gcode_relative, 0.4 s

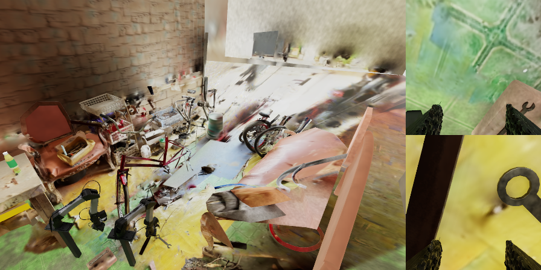R 246 -386 65, 3 1 -100, 23 -97 -1, 52. L 180 109 182, -1 0 -100, -8 -100 0, 52. Camera -818 -1054 2013, 84 11 -53, 13 -99 0

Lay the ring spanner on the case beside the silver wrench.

T1 G91 G1 X-4.4 Y-32.7 Z-2.8 A-0.1 B0.9 C15.3 S51.4
T2 G91 G1 X0.0 Y0.0 Z0.0 A0.0 B0.0 C0.0 S52.2
